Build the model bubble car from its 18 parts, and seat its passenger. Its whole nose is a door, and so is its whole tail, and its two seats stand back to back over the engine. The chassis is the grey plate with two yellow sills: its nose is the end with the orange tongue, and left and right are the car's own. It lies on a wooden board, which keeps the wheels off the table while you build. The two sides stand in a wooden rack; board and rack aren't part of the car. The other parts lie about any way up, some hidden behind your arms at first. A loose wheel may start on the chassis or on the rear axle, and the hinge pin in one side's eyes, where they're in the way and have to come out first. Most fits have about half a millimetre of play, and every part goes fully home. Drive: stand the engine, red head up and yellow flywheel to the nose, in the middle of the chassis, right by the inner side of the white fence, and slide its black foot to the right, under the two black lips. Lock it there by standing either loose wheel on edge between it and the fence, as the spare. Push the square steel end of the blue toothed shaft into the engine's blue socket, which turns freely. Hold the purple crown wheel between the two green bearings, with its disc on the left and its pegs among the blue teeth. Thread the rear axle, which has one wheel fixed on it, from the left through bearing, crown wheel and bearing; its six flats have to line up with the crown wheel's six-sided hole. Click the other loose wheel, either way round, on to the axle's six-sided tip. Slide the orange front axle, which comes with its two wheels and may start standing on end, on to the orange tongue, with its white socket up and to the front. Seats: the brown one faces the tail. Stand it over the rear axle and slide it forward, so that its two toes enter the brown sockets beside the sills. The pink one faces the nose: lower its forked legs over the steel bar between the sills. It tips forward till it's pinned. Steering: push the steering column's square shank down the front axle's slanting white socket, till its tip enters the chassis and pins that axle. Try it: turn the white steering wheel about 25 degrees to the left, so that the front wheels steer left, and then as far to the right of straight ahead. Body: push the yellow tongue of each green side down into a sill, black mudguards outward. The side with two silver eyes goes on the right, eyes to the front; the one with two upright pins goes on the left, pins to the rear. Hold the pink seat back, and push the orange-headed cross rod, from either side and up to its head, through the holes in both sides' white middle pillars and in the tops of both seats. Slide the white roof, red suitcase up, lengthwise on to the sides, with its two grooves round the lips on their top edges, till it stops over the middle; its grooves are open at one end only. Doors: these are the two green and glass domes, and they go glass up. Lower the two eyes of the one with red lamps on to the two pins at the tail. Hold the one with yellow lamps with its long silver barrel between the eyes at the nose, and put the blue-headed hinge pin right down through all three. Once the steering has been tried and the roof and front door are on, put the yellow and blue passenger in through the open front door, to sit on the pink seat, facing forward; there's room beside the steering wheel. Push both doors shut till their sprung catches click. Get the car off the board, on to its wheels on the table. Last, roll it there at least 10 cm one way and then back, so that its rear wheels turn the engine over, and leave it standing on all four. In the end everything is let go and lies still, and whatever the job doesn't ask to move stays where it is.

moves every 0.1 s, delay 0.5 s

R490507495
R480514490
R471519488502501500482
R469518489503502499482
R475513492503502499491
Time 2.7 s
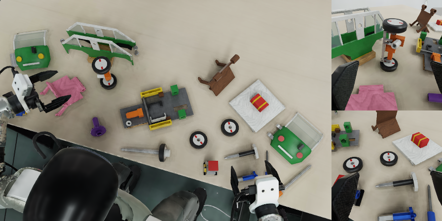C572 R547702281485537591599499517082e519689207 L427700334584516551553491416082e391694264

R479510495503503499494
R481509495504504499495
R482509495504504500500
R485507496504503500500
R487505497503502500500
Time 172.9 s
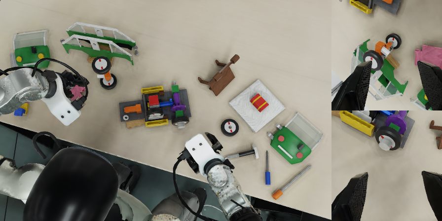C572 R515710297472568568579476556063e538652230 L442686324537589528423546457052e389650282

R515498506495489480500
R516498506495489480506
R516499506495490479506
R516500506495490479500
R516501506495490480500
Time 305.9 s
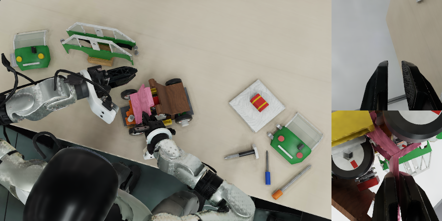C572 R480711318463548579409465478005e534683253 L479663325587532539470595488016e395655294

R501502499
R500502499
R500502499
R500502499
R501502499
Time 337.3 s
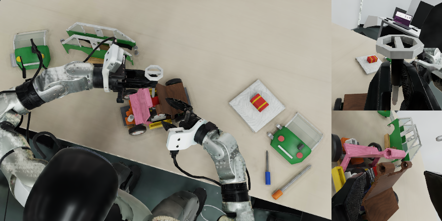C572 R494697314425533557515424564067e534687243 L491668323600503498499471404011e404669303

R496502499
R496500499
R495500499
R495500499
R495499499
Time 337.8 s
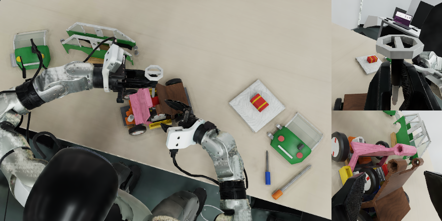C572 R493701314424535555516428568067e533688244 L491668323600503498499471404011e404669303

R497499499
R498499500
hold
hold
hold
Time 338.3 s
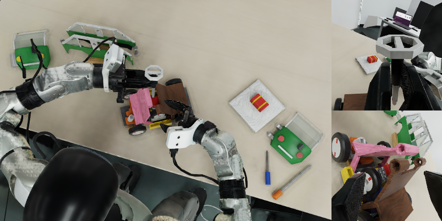C572 R493702314423535554516429569067e533688244 L491668323600503498499471404011e404669303

hold
L495505497505496505490
L490509495510492510490
L486521490512492512490
L486532488510493511490
L488533490509494509490
L489533491509495508490
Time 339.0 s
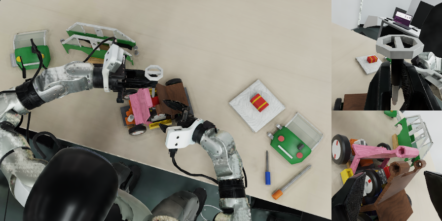C572 R492701314423535553516429569067e533688244 L490668323600504499501471404011e403669302

L489535492508495507490
L490531493506496506490
L492526493506498505490
L493524495505498504490
L493524495504498504490
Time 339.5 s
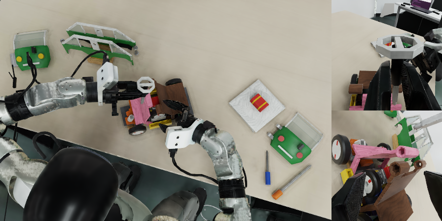C572 R492701314423535553516429569067e533688244 L484679320598518512515486402011e397667297

L494520496503499504490
L497514495502500503490
L497512496e498509496
L497512496e498509496
L497510498
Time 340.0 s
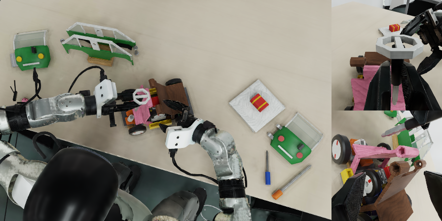C572 R492701314423535553516429569067e533688244 L481691318595524520522495403011e394669294

L497509499
L497511498501500501490
L497512497
L498510496
L498507497
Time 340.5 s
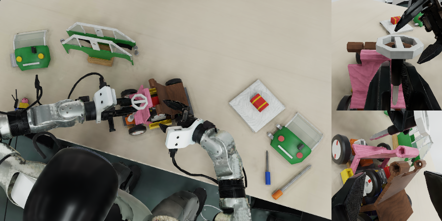C572 R492701314423535553516429569067e533688244 L479696317594526521523497403011e393672293

L499505497
L499505497
L499505497
L499505497
L499503497
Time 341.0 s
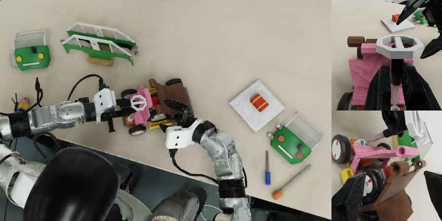C572 R492701314423535553516429569067e533688244 L478699317594525522523499403011e393674292

L499502498
hold
hold
hold
hold
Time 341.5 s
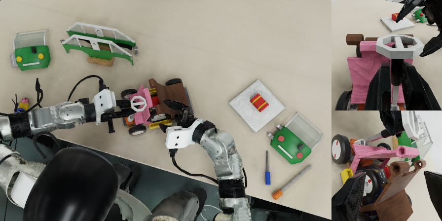C572 R492701314423535553516429569067e533688244 L478700317594526522523499403011e393674292

L500502501501498501490
L500503503502497502490
L499506502
L499508500
L499509499
L498509501
L498506501
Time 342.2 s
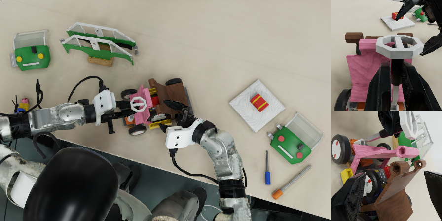C572 R492701314423535553516429569067e533688244 L478700317594527523524499403011e393674292

L498506501
L498507500
L499506500
L500503500
hold
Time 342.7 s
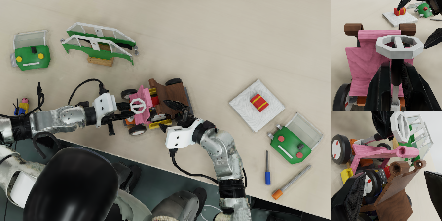C572 R492701314423535553516429569067e533688244 L477703317593528525525501403011e393675291

hold
hold
L499504501
L497508500
L497511500
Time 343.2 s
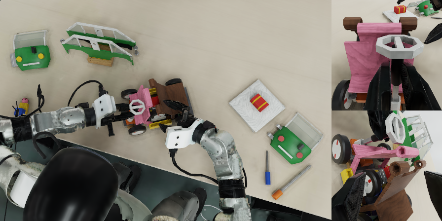C572 R492701314423535553516429569067e533688244 L477705317593528525525501403011e393676291

L497510500
L497509500500501500490
L497509500
L498507501
L498507500
L497509500
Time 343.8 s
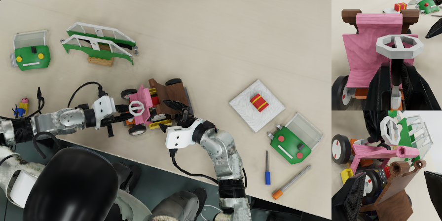C572 R492701314423535553516429569067e533688244 L476708316593528525525500403011e393677290

L497510501
L499504501
L499503501
L499503501
L499503501
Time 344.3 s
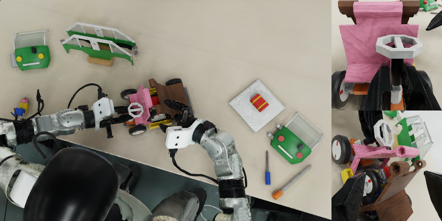C572 R492701314423535553516429569067e533688244 L475711316593527523524500403011e393679290

L499503501
L499503501
L499503501
L499502501
L499502501
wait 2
L499500501502493500490
L500499501505486500490
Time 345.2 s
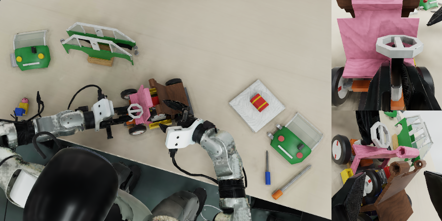C572 R492701314423535553516429569067e533688244 L475712316594527523524500403011e393680289

L500499501507482500490
L499500501507481501490
L499499500507481502490
L499500500506481502490
L499500500506482502490
L499500499506482502490
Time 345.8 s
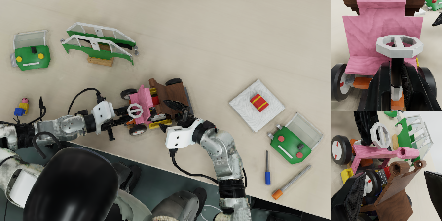C572 R492701314423535553516429569067e533688244 L475712317590526534534503406011e393681288

L499500499504489502490
L499500498502495502490
L499500498
L499500498
L499500498
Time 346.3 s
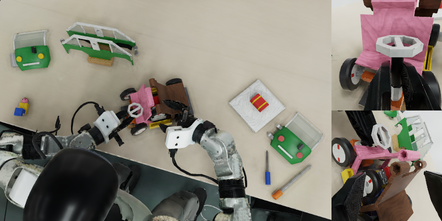C572 R492701314423535553516429569067e533688244 L475712318573522564563513423011e395688286

L500500498
L500500498
hold
hold
hold
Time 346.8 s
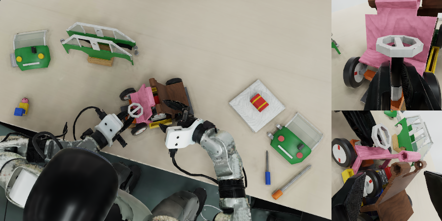C572 R492701314423535553516429569067e533688244 L474712318570522568566515427011e397691285

L500500499501498500490
L500500499502495500490
L500500499501496500490
hold
L501500499498507499490
L501500499495514499490
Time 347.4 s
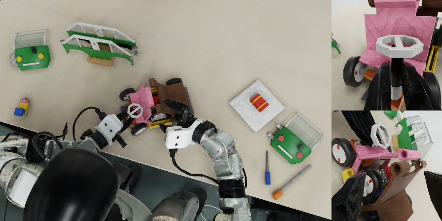C572 R492701314423535553516429569067e533688244 L474712317570522568567515427011e397691285

L502500500493519498490
L502500500492520497490
L502500501492521497490
L502500501492521497490
L501500501493521498490
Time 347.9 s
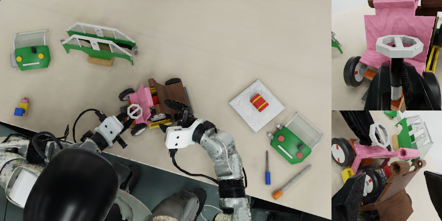C572 R492701314423535553516429569067e533688244 L474712317571522567565516426011e397690285

L501500501493520498490
L501500501493520498490
L500500501492520498490
L500500502492520498490
L500499502492520498490
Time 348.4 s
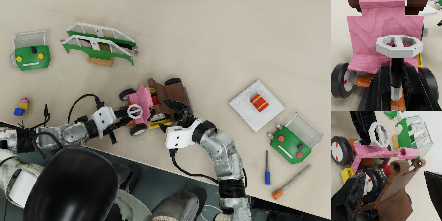C572 R492701314423535553516429569067e533688244 L474712316588526539539506408011e393682288

L499500502492520498490
L499500502492520499490
L499500502493520499490
L499500502493519499490
L499500503495512499490
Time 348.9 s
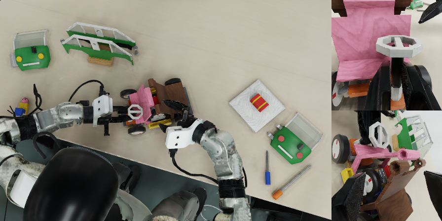C572 R492701314423535553516429569067e533688244 L475712315596526506507496400011e395680291

L499500503497505500490
L499500502
L500499502
L500499502
L500499502e501504499
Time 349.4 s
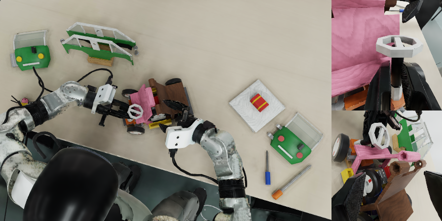C572 R492701314423535553516429569067e533688244 L475712315594523473476487404011e402683297

hold
L500500502
hold
hold
L501500501503492500490
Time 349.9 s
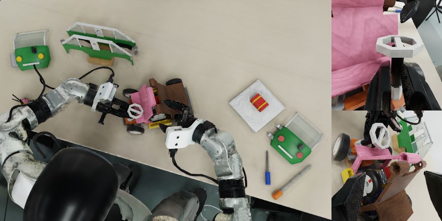C572 R492701314423535553516429569067e533688244 L475712315593522470473485405011e403683298

L501500502505485500490
L501499502507480501490
L501499502507480501490
L501499502506479501490
L500499502506479501490
